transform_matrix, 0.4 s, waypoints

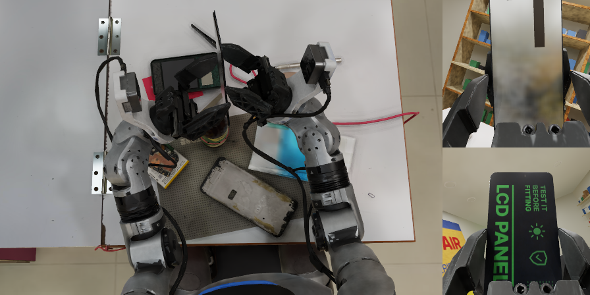R 343 -19 253, 25 67 70, 94 2 -35, 72. L 334 -5 233, 21 -81 55, -93 0 36, 84. Camera 88 27 905, 22 -3 -97, -14 -99 0
right matrix: 0.248 0.935 0.254 0.343 -0.746 0.017 0.666 -0.019 0.618 -0.354 0.702 0.253; gripper: 0.072
left matrix: 0.295 -0.931 0.215 0.334 0.590 0.000 -0.807 -0.005 0.752 0.365 0.550 0.233; gripper: 0.084

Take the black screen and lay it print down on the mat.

right matrix: 0.249 0.934 0.254 0.343 -0.745 0.017 0.666 -0.019 0.618 -0.356 0.701 0.253; gripper: 0.059
left matrix: 0.295 -0.931 0.217 0.334 0.593 0.000 -0.806 -0.006 0.750 0.366 0.552 0.232; gripper: 0.058
